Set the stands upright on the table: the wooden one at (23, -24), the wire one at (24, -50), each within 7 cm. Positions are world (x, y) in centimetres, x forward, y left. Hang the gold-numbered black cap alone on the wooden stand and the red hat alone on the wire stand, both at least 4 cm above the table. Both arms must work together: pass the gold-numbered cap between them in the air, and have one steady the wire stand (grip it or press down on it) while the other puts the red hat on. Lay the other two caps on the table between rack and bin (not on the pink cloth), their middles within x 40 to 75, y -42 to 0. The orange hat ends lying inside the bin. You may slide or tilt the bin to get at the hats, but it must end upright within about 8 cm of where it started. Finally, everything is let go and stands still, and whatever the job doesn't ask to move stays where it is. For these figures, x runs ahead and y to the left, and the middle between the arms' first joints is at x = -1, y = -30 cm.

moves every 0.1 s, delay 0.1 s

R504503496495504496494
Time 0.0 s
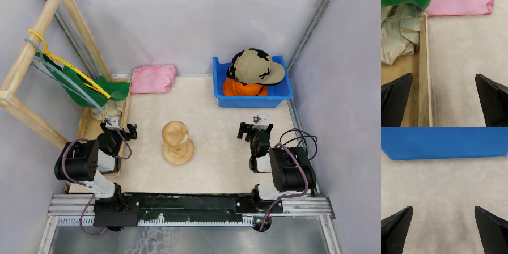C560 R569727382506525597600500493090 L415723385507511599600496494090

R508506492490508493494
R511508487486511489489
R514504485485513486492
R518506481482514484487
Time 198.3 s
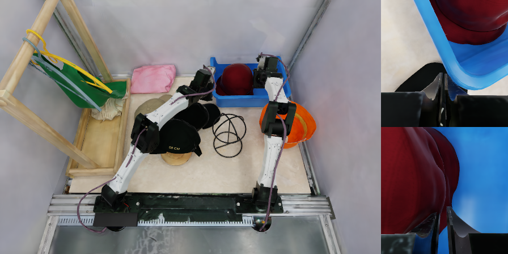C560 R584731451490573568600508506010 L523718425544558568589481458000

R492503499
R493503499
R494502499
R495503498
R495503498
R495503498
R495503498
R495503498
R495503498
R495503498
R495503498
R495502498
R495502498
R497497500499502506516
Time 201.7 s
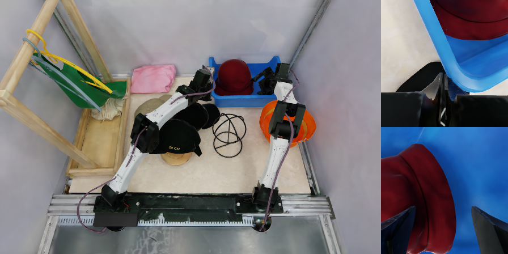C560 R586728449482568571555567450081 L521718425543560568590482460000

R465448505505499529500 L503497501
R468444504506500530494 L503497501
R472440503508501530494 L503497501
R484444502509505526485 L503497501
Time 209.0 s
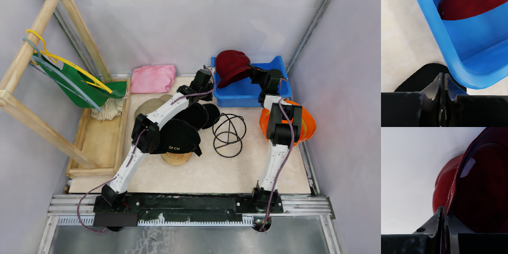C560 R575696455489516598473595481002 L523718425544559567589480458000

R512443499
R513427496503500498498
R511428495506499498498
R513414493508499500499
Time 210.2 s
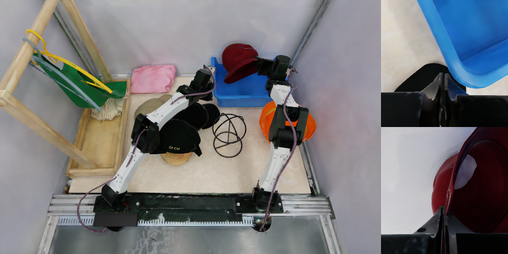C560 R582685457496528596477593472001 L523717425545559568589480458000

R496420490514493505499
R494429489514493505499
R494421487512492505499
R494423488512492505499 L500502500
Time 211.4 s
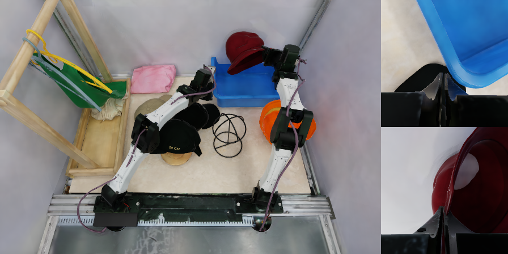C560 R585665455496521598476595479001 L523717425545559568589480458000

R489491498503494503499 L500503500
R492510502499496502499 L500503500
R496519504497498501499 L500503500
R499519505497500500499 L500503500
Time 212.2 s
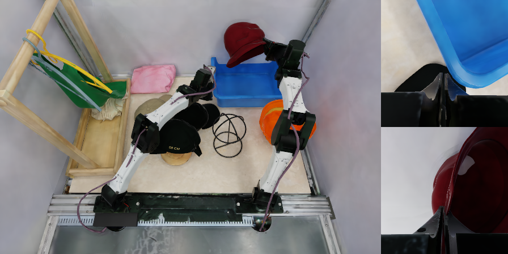C560 R582656453489514598475595484001 L523717425545559568589480458000

R503511503 L500502500
R501505501 L500502500
L500502500
L500502500
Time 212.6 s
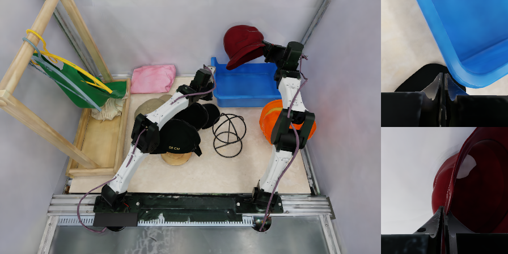C560 R582660454489516598474595482001 L523717425545559568589480458000

L500502500
L500502500
L494481493500501501500
L489460486501502502500
L491446470504505507500
L495431456509509511500
L497438463510508509500
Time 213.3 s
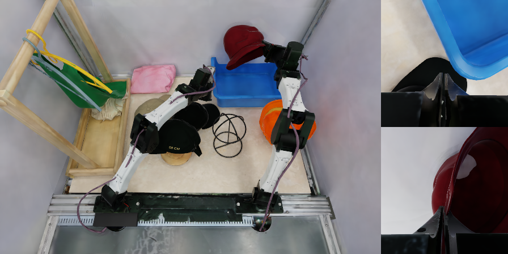C560 R582660454489516598474595482001 L521714422543561566589483458000

L502446452511511512500
L501461448510511516500
L494478447508510519500
L492477449508510518500
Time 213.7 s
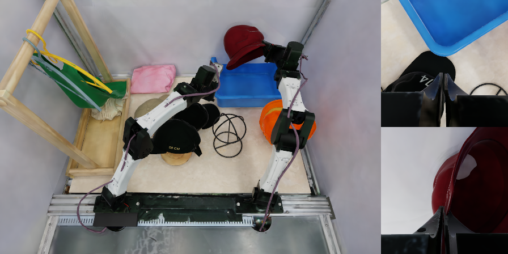C560 R583660454490516598474595482001 L524696408546558568585495447000

L490473453508509516500
L487476469507506512500
L486478470507505511500
L485482466506506511500
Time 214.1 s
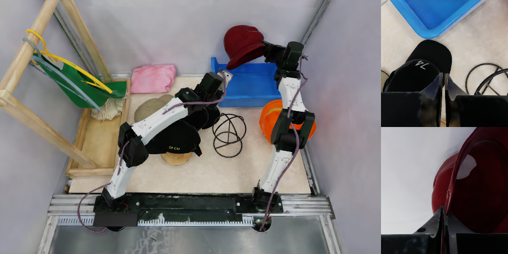C560 R583660454490516598474595482001 L526689394546559567578509438000

L485483458506507513500
L488484466505506510500
R500498500 L490481464506506509500
R500498500 L488483464506506509500
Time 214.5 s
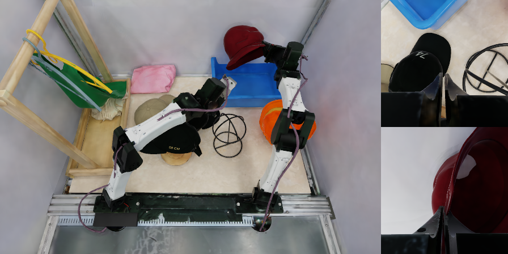C560 R583660454490516598474595481001 L525684384546559566573518434000

R500497500 L485487458506507511500
R500498500 L486489467505506509500
R500498500 L489489464505508508500
R500498500 L490491463506508508500
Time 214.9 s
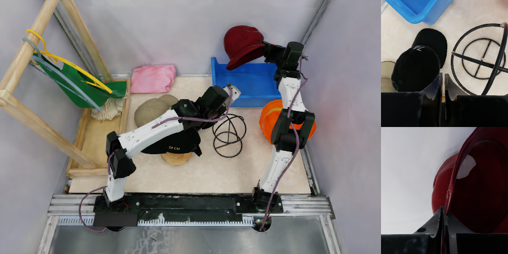C560 R583660454490517598474595481001 L525680373548559565566525429000

R500498500 L490495457506510510500
R500498500 L491496467506507509500
R500498500 L496498465507510508500
R500498500 L497503466508511509500
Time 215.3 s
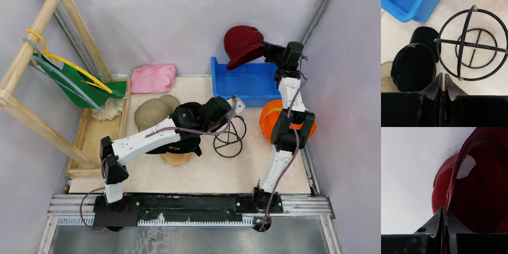C560 R583660454490517598474595481001 L525679362550560563558531424000

R500498500 L498508467508511509500
R500498500 L506508465511514508500
R500498500 L512508464513516507500
R500498500 L509506475512513505500
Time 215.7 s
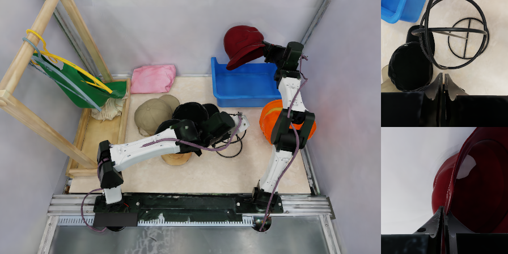C560 R583660454490517598474595481001 L527683350553561559543540419000

R500498500 L512508477513514505500
R499498500 L513510478515514504500
R500498500 L509507484513511503500
R500498500 L509515486512506502500
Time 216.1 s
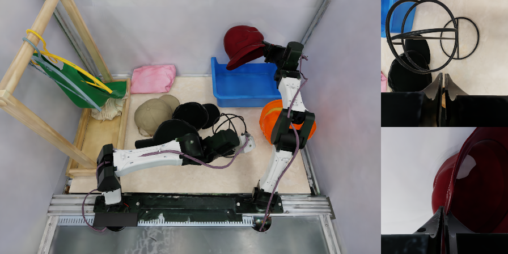C560 R583660454490517598474595481001 L531687342557560556529549418000

R500498500 L510519490510501500500
L510529492510497500500
L507541497508493501500
L506550500507490501500
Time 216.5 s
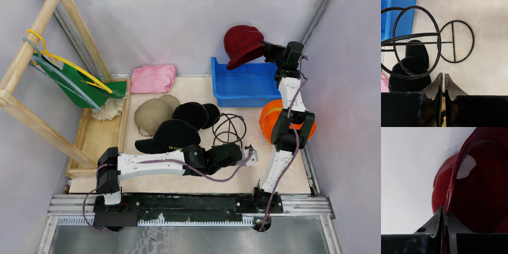C560 R583660454490516598474595482001 L534693336559556558523557421000

L502557504506487502500
L498543505504488500500
L498539509504488499500
L498537513504488498500
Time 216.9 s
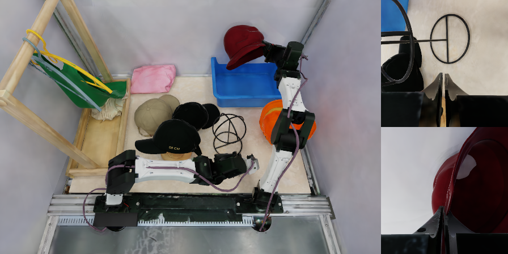C560 R583660454490516598474595482001 L536707335553556564526561425000

L498544518505487499500
L495541514504490501500
L496543518505490501500
L499538523506490499500
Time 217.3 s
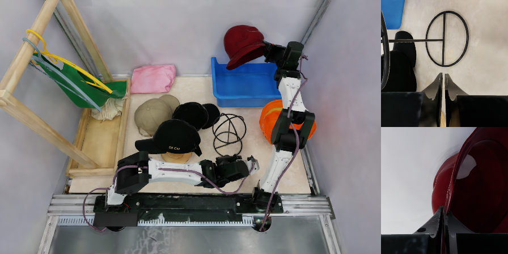C560 R583660454490516598474595482001 L538717338548554569531564429000

L503537528507489498500
L500533526506490499500
L501527524506490498500
L504516520507491496500
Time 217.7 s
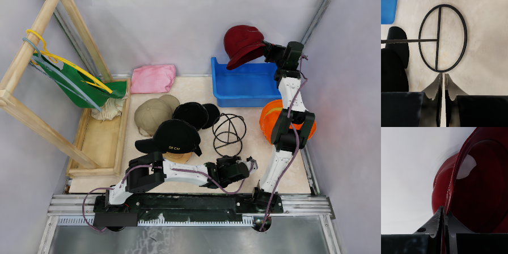C560 R583660454490516598474595482001 L539729343542552574534567434000

L507511519507491494500
L506510518507492495500
L503509517506492496500
L501507515505493496500
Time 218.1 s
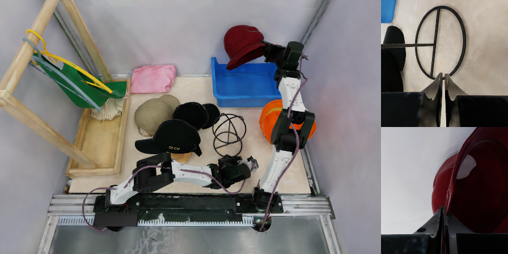C560 R583660454490516598474595482001 L541734346540548578538569438000

L501505514505493496500
L500505513505494497500
L500506513505494497500
L500507513505494498500
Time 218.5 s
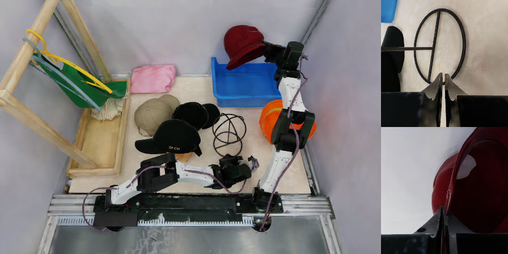C560 R583660454490516598474595482001 L543737347539545580541569441000

L498505512504495498500
L497502511503495499500
L496500510503496499500
L495499509503496499500
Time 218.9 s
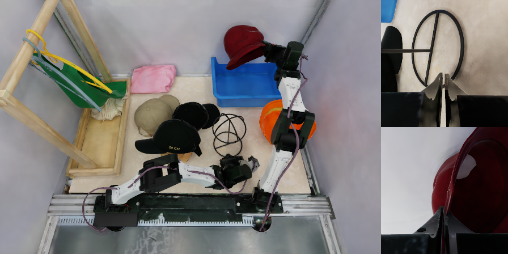C560 R583660454490516598474595482001 L544738348538543581543570443000

L495500509503496499500
L495501508502496500500
L495502507502497500500
L496502505
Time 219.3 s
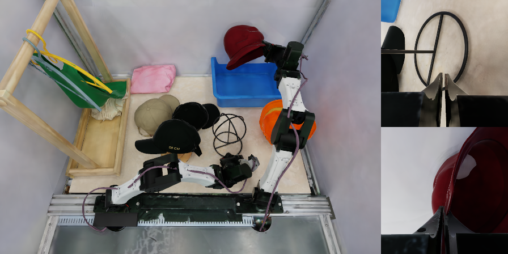C560 R583660454490516598474595482001 L544737349538542583545570444000

L498501502
hold
L499501499
L499502498
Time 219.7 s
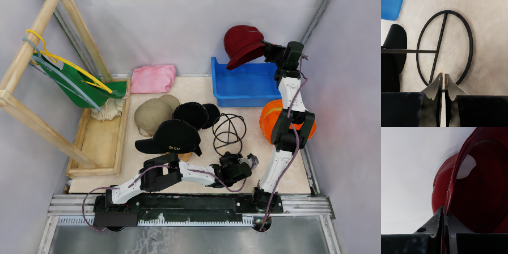C560 R583660454490516598474595482001 L543738351536541584546570446000

L499502498
L499502498
L499502498
L499502498
L499502498
L499502499
L499504499
L499505498
L499508498
L499510499
L499513499
L499514498
L498514498
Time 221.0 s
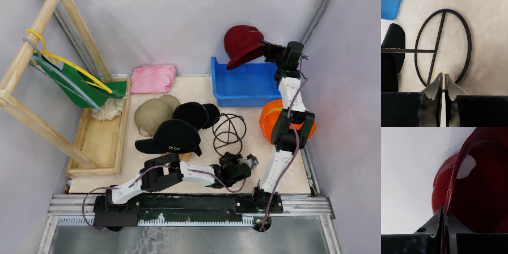C560 R583660454490516598474595482001 L543739351536541584546570446000

L498513497
L497512497
L498511497
L496514497
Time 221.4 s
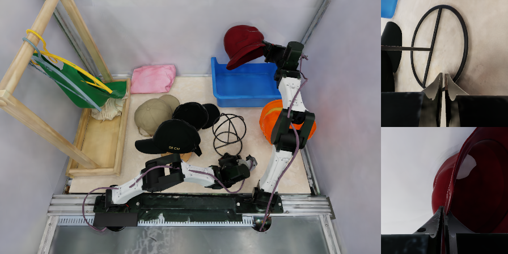C560 R583660454490516598474595482001 L542741351536540584547570447000

L495517496
L495517496
L495517496498500503500
L495517496498501504500
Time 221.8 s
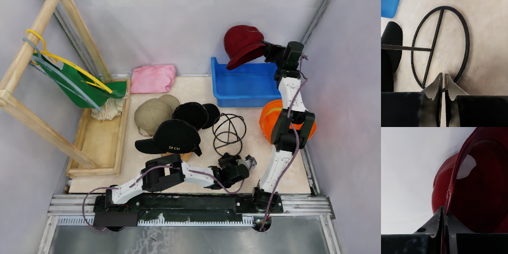C560 R583660454490516598474595482001 L542741351536538585549570448000

L494517496498501504500
L494517496498501504500
L495517496497501505500
L495516496497501505500
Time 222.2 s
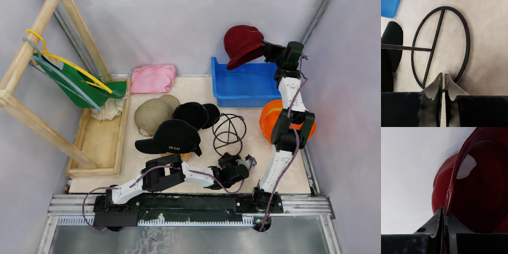C560 R583660454490516598474595482001 L542741351536538585549570448000

L495516495497501505500
L495516496497501505500
L495515496497501505500
L494515496497501505500
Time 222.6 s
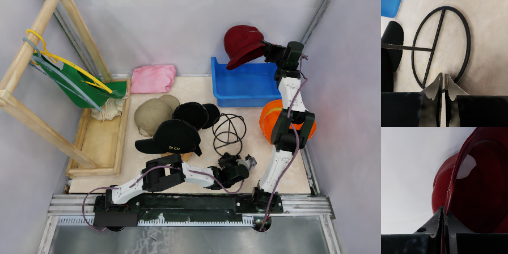C560 R583660454490516598474595482001 L542741351536537586550570449000

L494515496497501505500
L494515496497501505500
L494515496497501505500
L494515496497501505500
L494515496497501505500
L494515496497501505500
R492494489501499501499 L496508497497501505500
R483489478502498503499 L498502499497501505500
R476484468502497504499 L500496500497501505500
R469479461504496504499 L501496500497501504500
R465474460505496504499 L501497500498501503500
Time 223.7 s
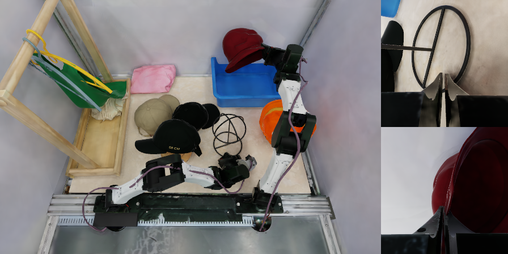C560 R580660449489517598474594480001 L542742351535538585548571448000

R465479461505496504499 L502496499
R467488462503496504499 L502496499
R469496462501497504499 L502496500
R471501463500498504499 L501496500
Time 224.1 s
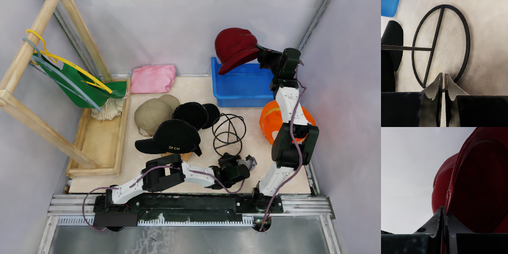C560 R570652436484512598473595484001 L542742351535539585547571448000

R472503461499498503499 L501496498
R473504461 L501496496
R475505461500499501499 L501496495
R478509461500499501499 L501496496
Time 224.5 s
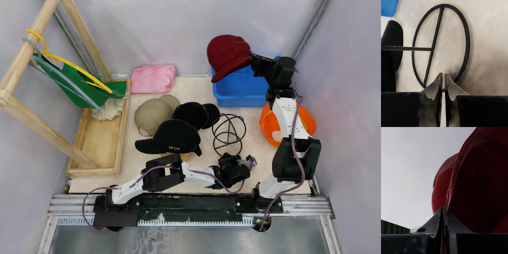C560 R561651424480512597473595482001 L542742351534540585546572448000

R479513461499499500499 L501496496
R481516461498499500499 L501496496
R483518460498499499499 L501497496
R484520460498499498499 L501499496
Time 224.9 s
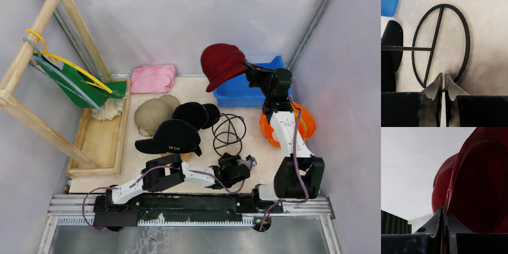C560 R554652411477511597474595483001 L542742351534540585546572448000

R486524460498499497499 L501501496
R488527460498499497499 L500503496
R490530460498498496499 L499506496
R493531461498498496499 L498509495
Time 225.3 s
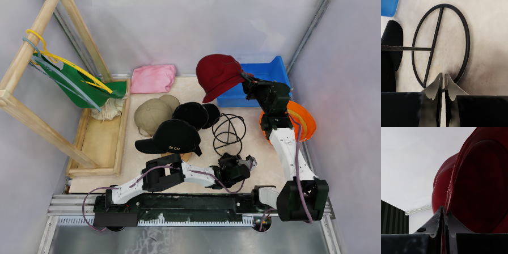C560 R550653399475510596475596484001 L542742351534540585546572448000

R495530461499498496499 L497512494
R496530460499497496499 L496514494
R496530462499496497499 L495516494
R496527474498496497499 L495516493
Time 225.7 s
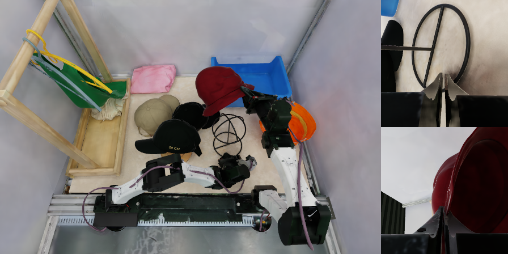C560 R549657383474506596478597488001 L541742351534539585547571448000

R498527479498496498499 L495517494
R499528484497496499499 L495517493
R500530484497496499499 L495517494498501502500
R501524486498496499499 L495516493498501502500
